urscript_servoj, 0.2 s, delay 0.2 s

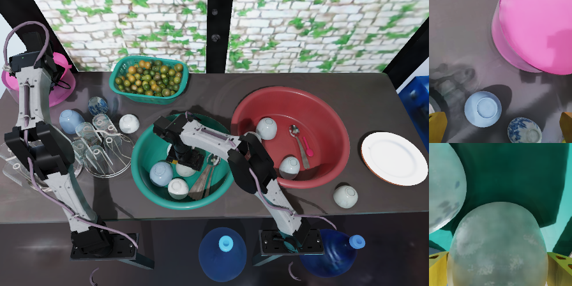R joints 53 134 114 -71 0 73, 276 49 41, 0 -1 -100, -35 -94 1, 72. L joints 16 125 131 -63 -27 -53, 489 529 233, 35 57 -74, 93 -29 22, 93. Camera -130 -28 891, 50 -3 -86, -3 -100 2
servoj([0.9164, 2.3311, 1.9851, -1.2336, 0.0070, 1.2680]) # right
rq_move(61) # right
servoj([0.2824, 2.1765, 2.2828, -1.0917, -0.4654, -0.9273]) # left
rq_move(3) # left

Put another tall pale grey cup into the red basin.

servoj([0.8692, 2.2214, 2.1975, -1.4920, 0.0058, 1.2315]) # right
rq_move(130) # right
rq_move(0) # left
